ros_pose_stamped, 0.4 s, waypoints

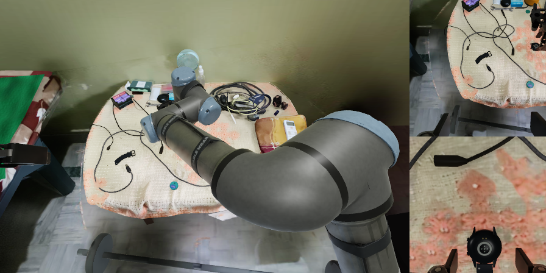R 704 35 40, 0 0 -100, 99 -13 0, 67. L 374 310 421, 48 -2 -88, 0 -100 2, 88. Camera 146 -4 762, 62 -3 -79, -4 -100 0
right_pose: {position: {x: 0.7045, y: 0.0347, z: 0.0399}, orientation: {x: 0.752, y: 0.659, z: 0.001, w: 0.000}}
right_gripper: {position: 0.0671}
left_pose: {position: {x: 0.3736, y: 0.3099, z: 0.4213}, orientation: {x: 0.969, y: 0.004, z: 0.248, w: 0.010}}
left_gripper: {position: 0.0876}

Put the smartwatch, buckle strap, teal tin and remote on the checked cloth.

right_pose: {position: {x: 0.7034, y: 0.0354, z: 0.0137}, orientation: {x: 0.750, y: 0.661, z: -0.002, w: -0.002}}
right_gripper: {position: 0.0670}
